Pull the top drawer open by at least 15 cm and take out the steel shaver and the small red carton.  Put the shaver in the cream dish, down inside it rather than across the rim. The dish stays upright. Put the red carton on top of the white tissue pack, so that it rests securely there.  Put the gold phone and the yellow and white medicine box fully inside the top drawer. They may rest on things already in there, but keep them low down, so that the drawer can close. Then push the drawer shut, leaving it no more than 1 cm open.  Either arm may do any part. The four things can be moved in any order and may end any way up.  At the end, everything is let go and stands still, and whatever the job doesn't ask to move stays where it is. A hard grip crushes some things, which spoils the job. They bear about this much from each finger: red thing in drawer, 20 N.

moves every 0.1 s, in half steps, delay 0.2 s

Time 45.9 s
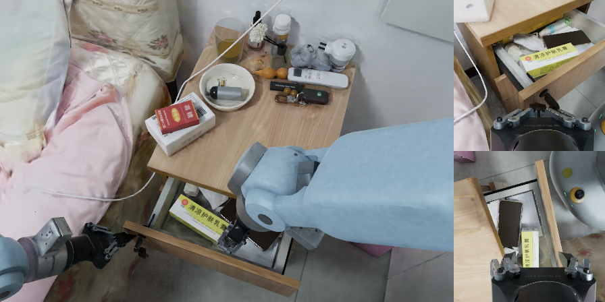C563 R506686301484598512445501417075e570543267 L452715307554575538558500418000e358596241

L520498578509494492500
L514498559507496496500
L512498560507494496500
L519498568508492493500
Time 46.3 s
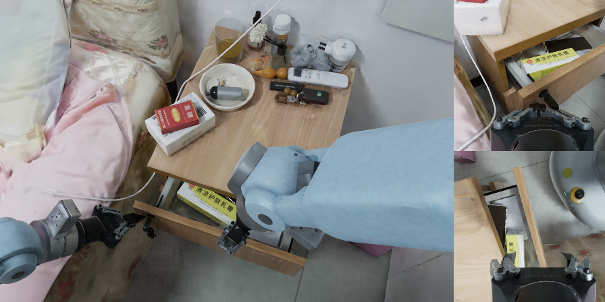C563 R506686301484598512445501417075e570543267 L456716318556571542560500420000e362597251

L520496578509494492500
L519496577509494492500e519522540
L519496577509494492500e517526537
L516496563508494493500
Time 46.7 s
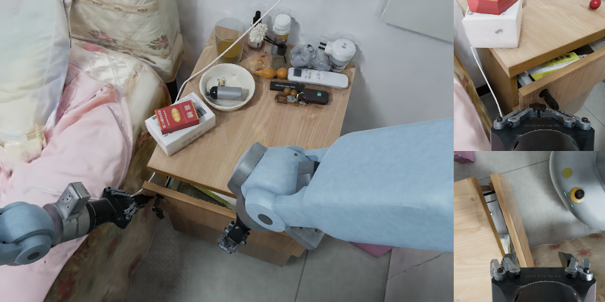C563 R506686301484598512445501417075e570543267 L460716330558567547563500422000e366599260

L509496548505494497500
L503498526
L499498514
L489490497
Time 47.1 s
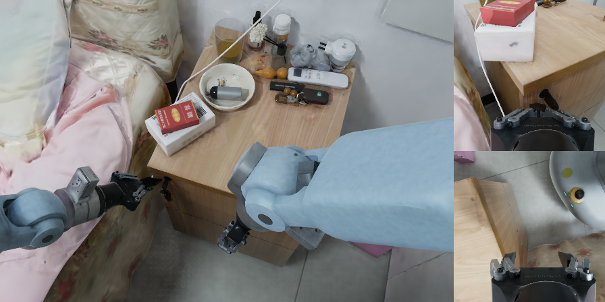C563 R506686301484598512445501417075e570543267 L463716339558564551565501424000e368601263

L479480487
L463464464500500500505
L454454446499500498505
L460454452501500497522
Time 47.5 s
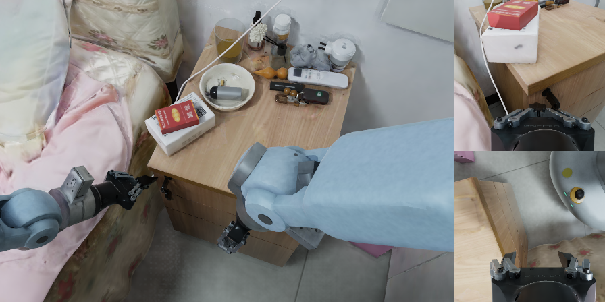C563 R506686301484598512445501417075e570543267 L459712336558563551565502424000e364601257

L472460461501500497522
L476460467500500500536
L476460467500500500525
L484466477501500497525e480534414
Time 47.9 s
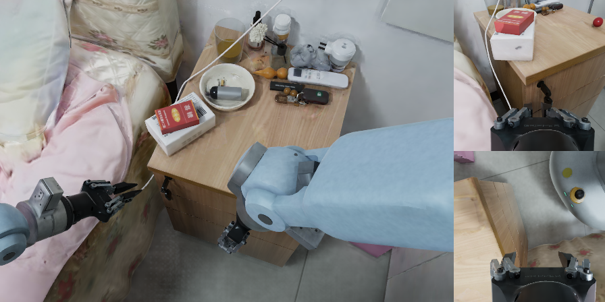C563 R506686301484598512445501417075e570543267 L450705327558564551566501425026e357601238

L490476483501498497514
L496486493502500499508
L503492498
hold
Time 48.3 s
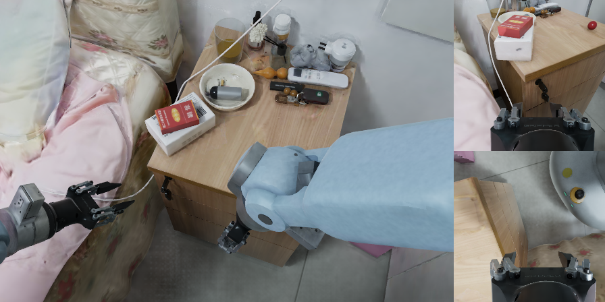C563 R506686301484598512445501417075e570543267 L448700324558563552566501425049e354605226

hold
hold
hold
hold
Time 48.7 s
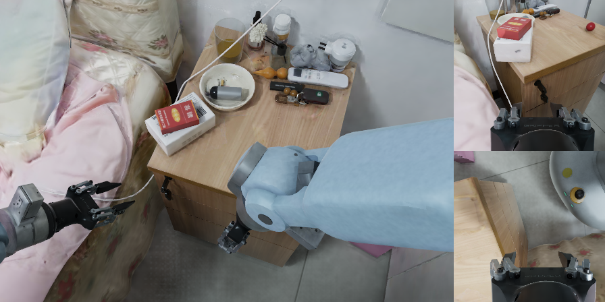C563 R506686301484598512445501417075e570543267 L448700324558563551566501424050e354606225

hold
hold
hold
hold
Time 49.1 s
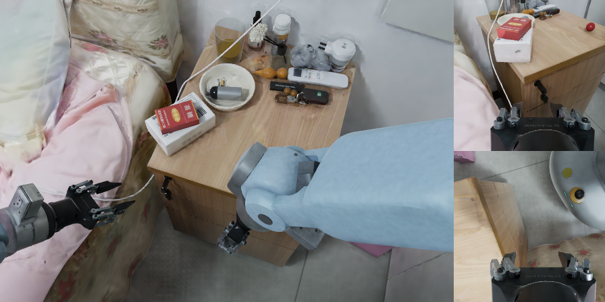C563 R506686301484598512445501417075e570543267 L448700324558563551565501424050e354606225

hold
hold
hold
hold
